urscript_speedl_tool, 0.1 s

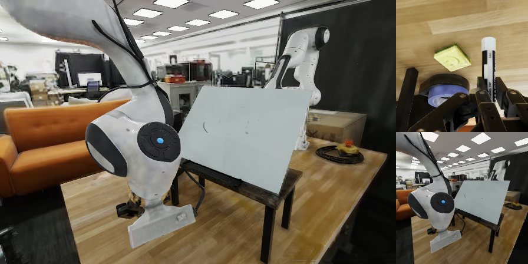R -164 374 456, -30 81 50, -87 -1 -49, 17. Camera 481, -1 29 96, 100 2 0

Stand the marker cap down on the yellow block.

speedl(in_tool([-0.084, -0.060, 0.051, -0.02, -0.69, -0.02]), a=5)
rq_move(255)
